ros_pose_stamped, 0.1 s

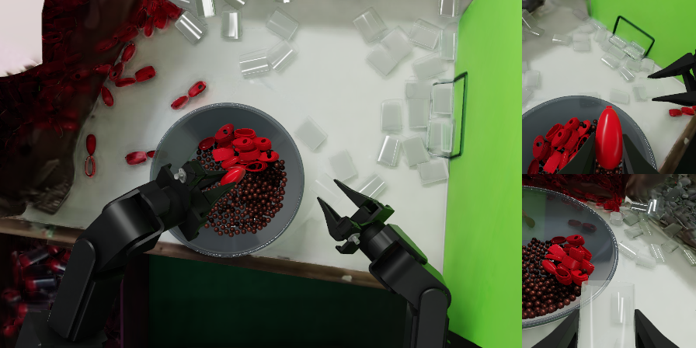R 593 -139 166, 71 60 -37, 70 -66 27, 38. L 611 32 276, 38 -77 -52, -82 -54 20, 18. Camera 563 -22 1298, 6 0 -100, -2 -100 0
right_pose: {position: {x: 0.5926, y: -0.1391, z: 0.1660}, orientation: {x: -0.725, y: -0.397, z: -0.551, w: 0.112}}
right_gripper: {position: 0.0376}
left_pose: {position: {x: 0.6106, y: 0.0320, z: 0.2760}, orientation: {x: 0.791, y: -0.368, z: 0.381, w: 0.307}}
left_gripper: {position: 0.0177}

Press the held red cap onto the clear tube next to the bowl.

right_pose: {position: {x: 0.6111, y: -0.1279, z: 0.1794}, orientation: {x: -0.679, y: -0.404, z: -0.605, w: 0.103}}
right_gripper: {position: 0.0313}
left_pose: {position: {x: 0.6105, y: 0.0320, z: 0.2761}, orientation: {x: 0.791, y: -0.368, z: 0.381, w: 0.307}}
left_gripper: {position: 0.0110}
